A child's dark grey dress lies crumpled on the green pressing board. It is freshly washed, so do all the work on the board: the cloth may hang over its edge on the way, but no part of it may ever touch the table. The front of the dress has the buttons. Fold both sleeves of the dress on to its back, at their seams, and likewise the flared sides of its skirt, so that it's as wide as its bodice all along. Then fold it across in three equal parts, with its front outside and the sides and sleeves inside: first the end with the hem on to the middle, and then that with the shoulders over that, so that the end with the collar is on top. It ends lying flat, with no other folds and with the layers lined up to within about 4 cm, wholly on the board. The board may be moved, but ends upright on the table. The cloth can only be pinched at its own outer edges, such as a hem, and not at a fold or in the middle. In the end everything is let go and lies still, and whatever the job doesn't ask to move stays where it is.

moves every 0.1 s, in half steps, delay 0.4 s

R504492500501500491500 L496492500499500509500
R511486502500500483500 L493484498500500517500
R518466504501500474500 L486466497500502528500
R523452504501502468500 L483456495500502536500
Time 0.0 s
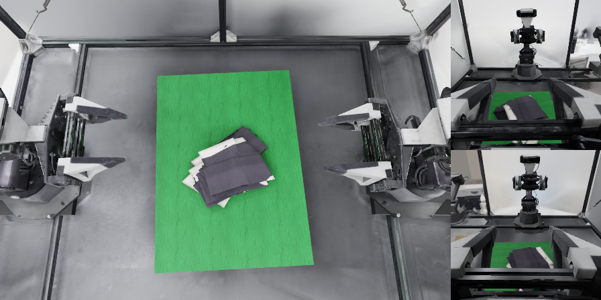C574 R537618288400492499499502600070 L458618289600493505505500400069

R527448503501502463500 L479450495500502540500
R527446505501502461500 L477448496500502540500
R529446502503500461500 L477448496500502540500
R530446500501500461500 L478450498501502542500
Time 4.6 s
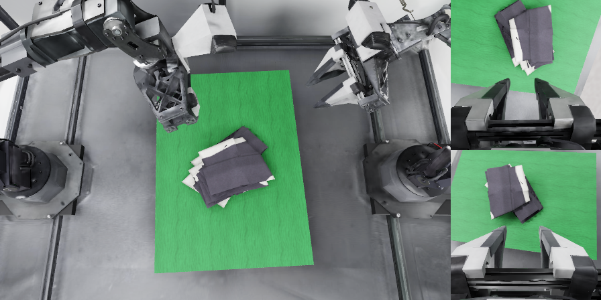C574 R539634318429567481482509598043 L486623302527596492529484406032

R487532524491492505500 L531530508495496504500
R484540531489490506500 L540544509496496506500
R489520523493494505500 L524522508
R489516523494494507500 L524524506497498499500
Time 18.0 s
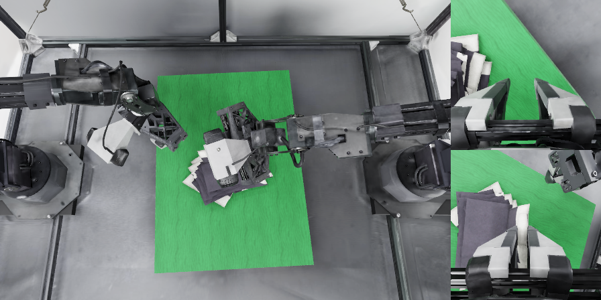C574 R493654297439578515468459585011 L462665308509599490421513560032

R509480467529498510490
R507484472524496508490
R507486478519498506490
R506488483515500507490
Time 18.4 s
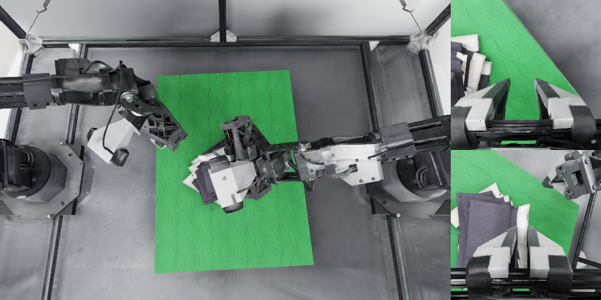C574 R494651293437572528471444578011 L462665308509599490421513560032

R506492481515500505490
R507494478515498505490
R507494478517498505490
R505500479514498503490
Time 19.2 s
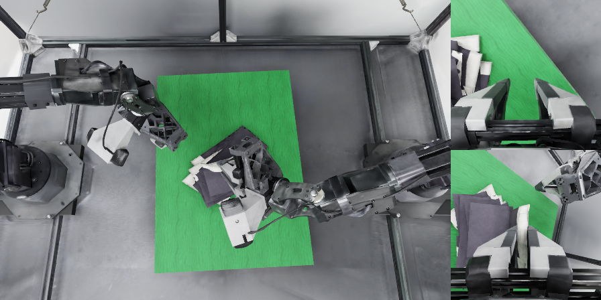C574 R496647287433561542476428565011 L462665308509599490421513560032

R499506492
R499506492
R500504494
hold
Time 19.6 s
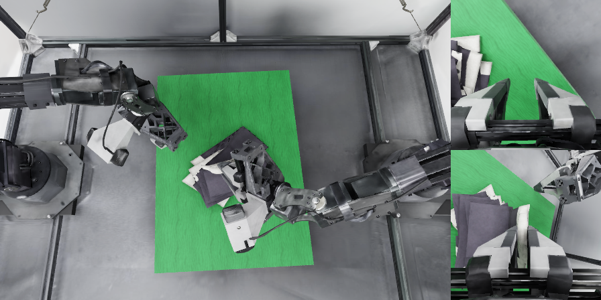C574 R496646287432559544476426563011 L462665308509599490421513560032

hold
hold
hold
hold
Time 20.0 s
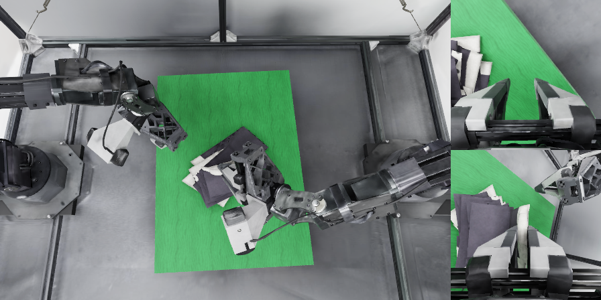C574 R496647286432559544476426562011 L462665308509599490421513560032

hold
hold
hold
hold
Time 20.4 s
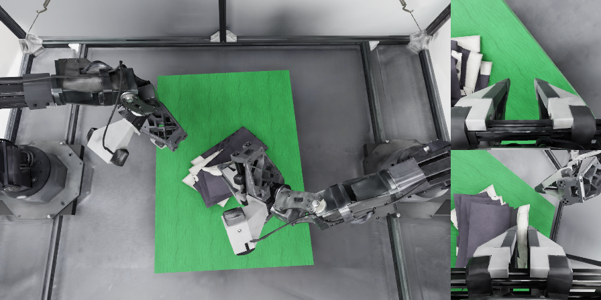C574 R496647286432559544476426562011 L462665308509599490421513560032

hold
L514502493499506496491
L529502487497512491491
L555504476491520482494
L576502468490526474500
L559498474492520479500
L554496474493518481500
L554496474493518481500
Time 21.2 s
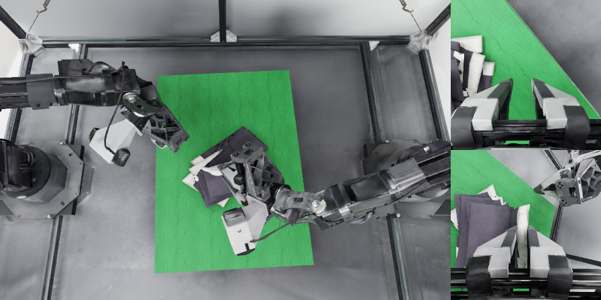C574 R496647286432559544476426562011 L465666307511599488424516563024

L555496471492518479500
L541496478494512485500
L530502483497506491500
L522508485500504494500
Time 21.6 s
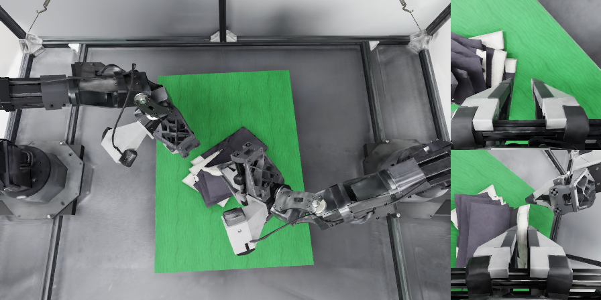C574 R496647286432559544476426562011 L474668304520596482434527570024

L520512484
L514508486
L512508485
L512508487
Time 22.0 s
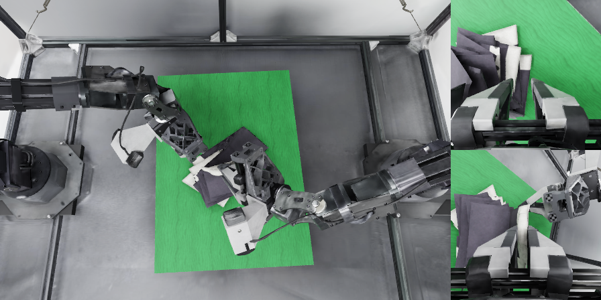C574 R496647286432559544476426562011 L480669302525594478440533573024

L510512486
L508512486
L507510485
L503506486
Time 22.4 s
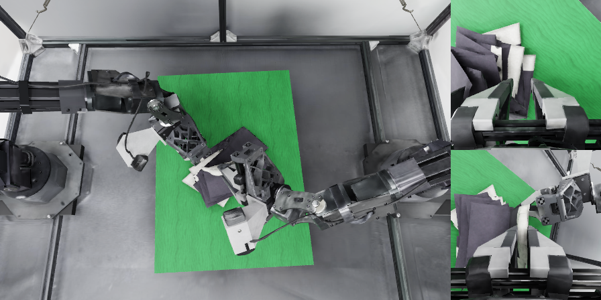C574 R496647286432559544476426562011 L482671301526594478440534573024

L502504489
L502500489
L502500489
L500500489
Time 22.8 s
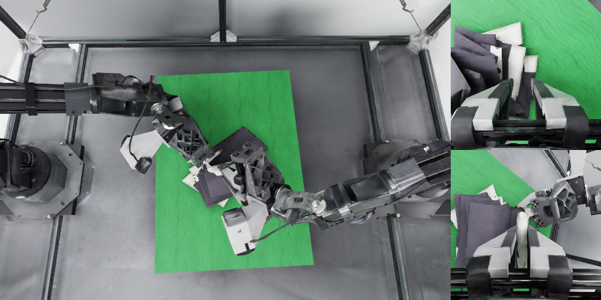C574 R496647286432559544476426562011 L483673300527594478441534573024

L500500489
L501500491
L500500494
hold
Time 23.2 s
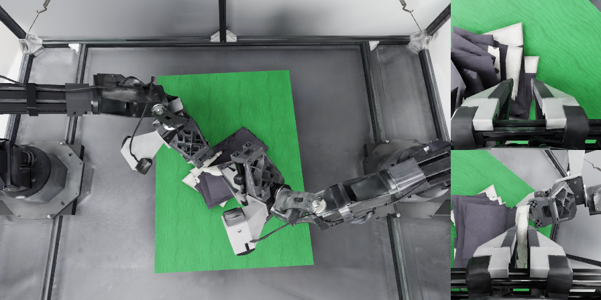C574 R496647286432559544476426562011 L483673300527594478441534573024

hold
hold
hold
hold
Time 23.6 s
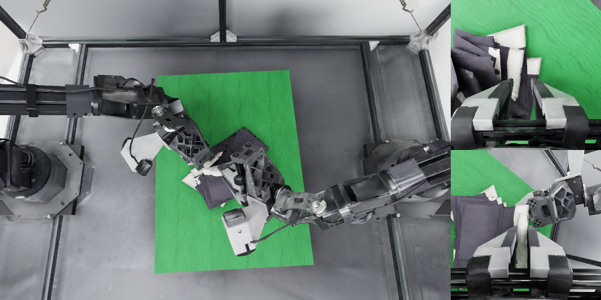C574 R496647286432559544476426562011 L483674299527594478441534573024

hold
hold
L505500496
L508504493
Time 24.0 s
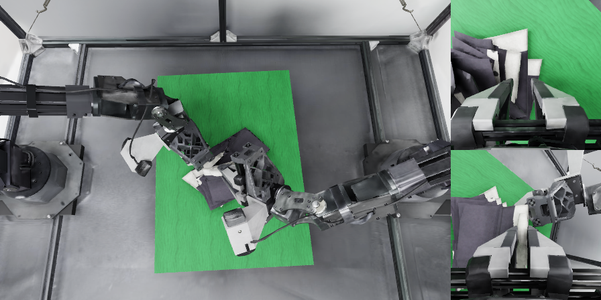C574 R496647286432559544476426562011 L483674299526594478442534574024

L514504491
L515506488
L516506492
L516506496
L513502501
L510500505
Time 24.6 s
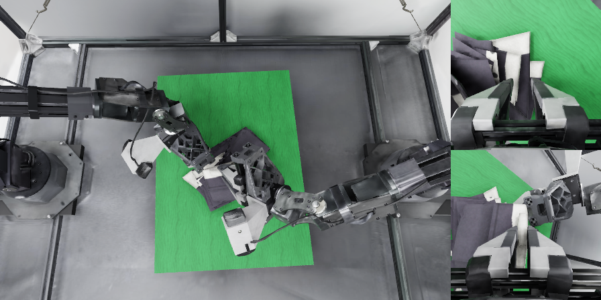C574 R496647286432559544476426562007 L483674297526594477442534574024

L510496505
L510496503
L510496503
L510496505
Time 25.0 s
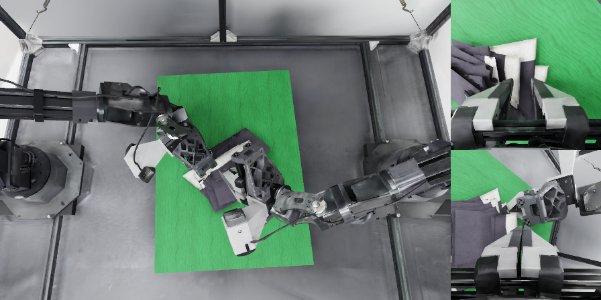C574 R496647286432559544476426562000 L484676296526594477443534575024

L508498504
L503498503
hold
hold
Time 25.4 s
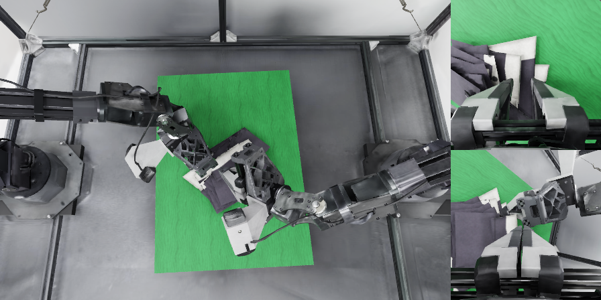C574 R496647286432559544476426562000 L485676296526594477442534574024

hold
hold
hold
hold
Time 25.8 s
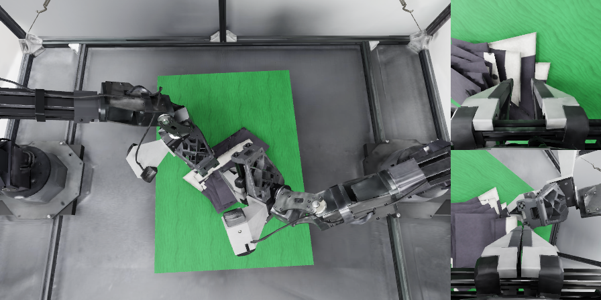C574 R496647286432559544476426562000 L485676296526594478442534574024

R505496496498500501531 L503500497
R508492493498500501531 L507498491
R509492495498500501523 L508498493
R512488491500500500505 L505508492
R513486489 L506512493
R513486489 L504514492
R508490493 L502510493
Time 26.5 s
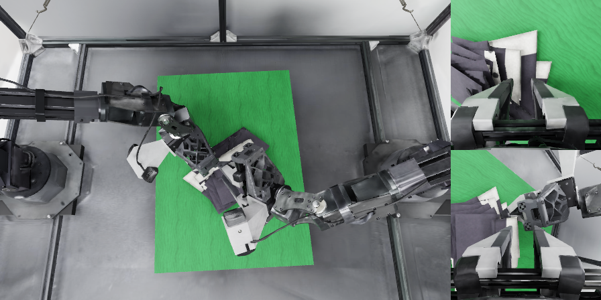C574 R496647286432559544476426563029 L486675296527594478441534574024

R505492496 L500506494
R503494497 L500506494
R503496497 L499506496
R503494497 L499504496
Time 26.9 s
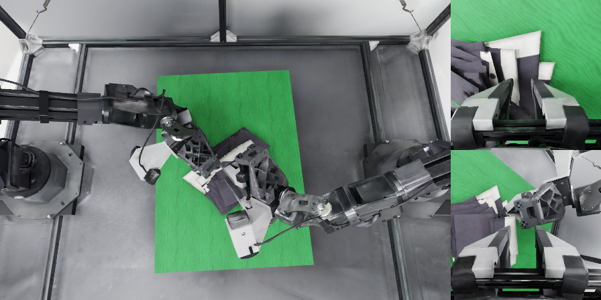C574 R498646285433559544476426563031 L487676295527594478442534574024

R503498497
hold
hold
hold
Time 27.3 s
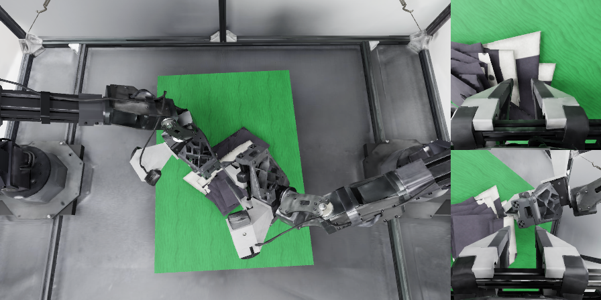C574 R498645285432559544476426563031 L487677295527594478442534574024

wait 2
R519498510486494497500 L496494501
R537494520474490493500 L492486503
R535494532463490492500 L493476505
R528502541460492491500 L495466508
R516508539459492492500 L497466503505494496500
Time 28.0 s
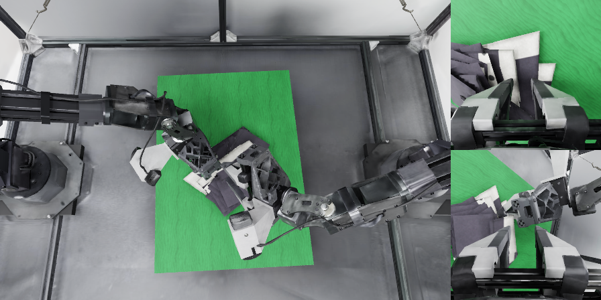C574 R499645284432560542474426563031 L487677295527594478442534574024

R511512534456492491500 L499470496512490493500
R501514532456492491500 L502476489516490492500
R497516531454494491500 L501484478516492492500
R490514531454494491500 L499488481517490494500
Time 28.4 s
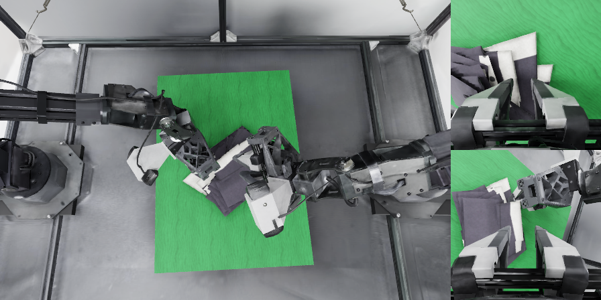C574 R505645289434571522463443573031 L485675295525594478441533573024

R483512530454494491500 L498490484519490493500
R481512528457496492500 L499492492512494493500
R479512525461496493500 L501492497507500495500
R480508522468498495500 L500490504
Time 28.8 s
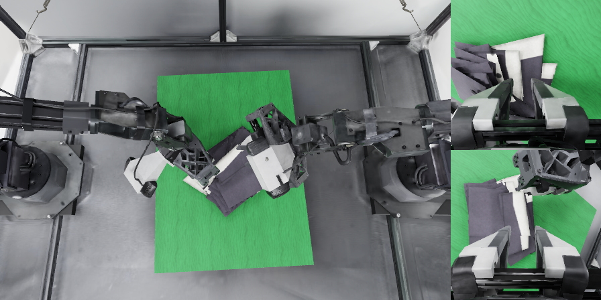C574 R507648293438578502453461579031 L485672292529595487437529572024

R481504513478500498500 L498494507
R483502513482500498500 L500492506
R484504514482498498500 L500492506
R483504519480498497500 L500494504
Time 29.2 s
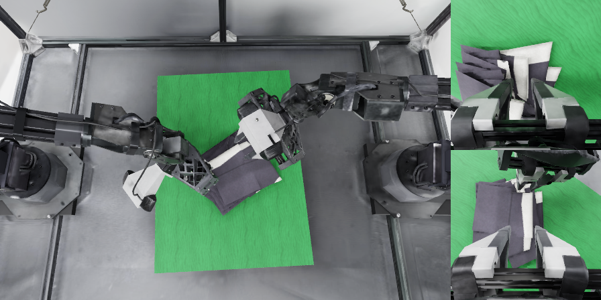C574 R506652297443580482447481583031 L485672290531595494436526572024

R483504523480500497500 L499496503
R483504519482500498500
R484500514489500500500
R486498509494502500500
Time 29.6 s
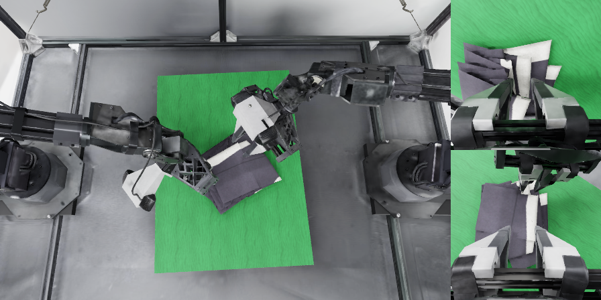C574 R505653298446579472444491583031 L485671290532595494436526572024

R488496509
R489496506
R489496506
R489496506
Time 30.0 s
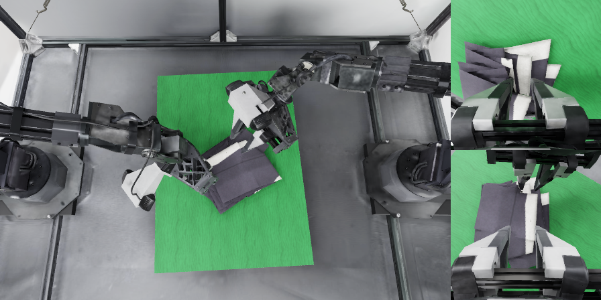C574 R504654300448578466443498582031 L485671290532594494436526572024

R492498507
R494498507
R497498503
hold
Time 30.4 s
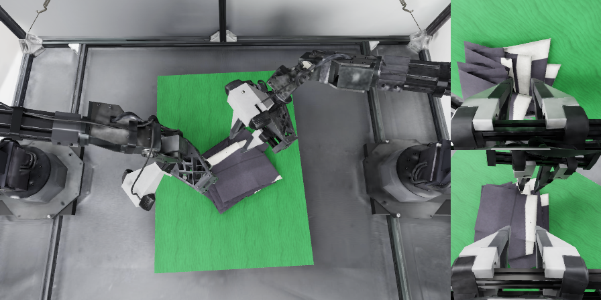C574 R504654300448578465443499582031 L485671290532594494436526572024

hold
hold
hold
hold
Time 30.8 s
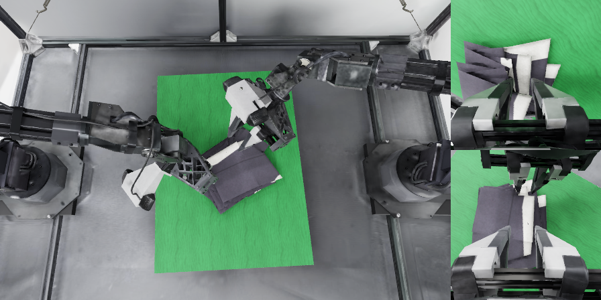C574 R503654301447577465444499583031 L485671290532594494436526572024

hold
R492510501497502499500 L493502505
R487524499495502498500 L486506509
R480532499492504496500 L489504510
R480532497492504496500 L496504508
R484522497493502498500 L501502504
R487518499496502500500 L504508499
